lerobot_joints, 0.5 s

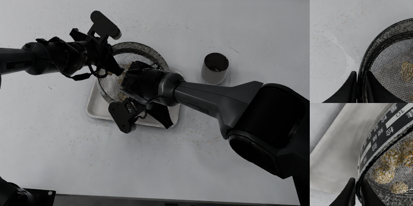R joints 58 120 -86 -19 54 -58, 285 25 62, 36 -12 -92, 77 60 22, 6. L joints -18 101 -49 15 -4 -2, 417 162 108, 69 -23 -68, -53 -80 -27, 10. Camera -97 -5 726, 50 4 -87, 9 -100 0
{"right_j1.pos": 58.1, "right_j2.pos": 120.1, "right_j3.pos": -86.1, "right_j4.pos": -18.6, "right_j5.pos": 53.9, "right_j6.pos": -57.7, "right_grip.pos": 5, "left_j1.pos": -17.7, "left_j2.pos": 101.1, "left_j3.pos": -48.8, "left_j4.pos": 14.9, "left_j5.pos": -4.0, "left_j6.pos": -1.7, "left_grip.pos": 9}

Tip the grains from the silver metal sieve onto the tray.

{"right_j1.pos": 56.3, "right_j2.pos": 113.9, "right_j3.pos": -79.0, "right_j4.pos": -5.8, "right_j5.pos": 34.5, "right_j6.pos": -50.5, "right_grip.pos": 0, "left_j1.pos": -24.3, "left_j2.pos": 98.3, "left_j3.pos": -65.8, "left_j4.pos": 30.5, "left_j5.pos": 25.8, "left_j6.pos": 2.9, "left_grip.pos": 0}
